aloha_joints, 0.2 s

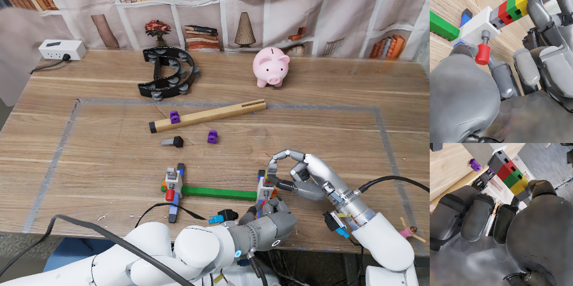R joints -78 -7 16 -107 -5 26 45, 420 -124 177, 6 96 -27, -100 6 -1, 18, tips -35 -151 232, -35 -178 232, -9 -140 134, 11 -142 126, 27 -153 114. L joints 41 35 59 -135 132 -44 -16, 365 -121 95, 86 -4 -51, -5 -100 -1, 19, tips -37 154 225, -37 181 226, -13 148 138, 9 151 137, 24 157 119. Camera 111 -3 786, 53 2 -85, 3 -100 0
[0.716, 0.614, 1.035, -2.357, 2.298, -0.775, -0.281, 0.20, -0.037, 0.154, 0.225, -0.037, 0.181, 0.226, -0.013, 0.148, 0.138, 0.009, 0.151, 0.137, 0.024, 0.157, 0.119, -1.363, -0.129, 0.273, -1.873, -0.080, 0.455, 0.784, 0.19, -0.035, -0.151, 0.232, -0.035, -0.178, 0.232, -0.009, -0.140, 0.134, 0.011, -0.142, 0.126, 0.027, -0.153, 0.114]

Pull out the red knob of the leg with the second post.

[0.716, 0.614, 1.035, -2.357, 2.298, -0.775, -0.281, 0.00, -0.037, 0.154, 0.225, -0.037, 0.181, 0.226, -0.013, 0.148, 0.138, 0.009, 0.151, 0.137, 0.024, 0.157, 0.119, -1.356, -0.131, 0.271, -1.855, -0.083, 0.469, 0.783, 0.00, -0.035, -0.151, 0.232, -0.035, -0.178, 0.232, -0.009, -0.140, 0.134, 0.011, -0.142, 0.126, 0.027, -0.153, 0.114]
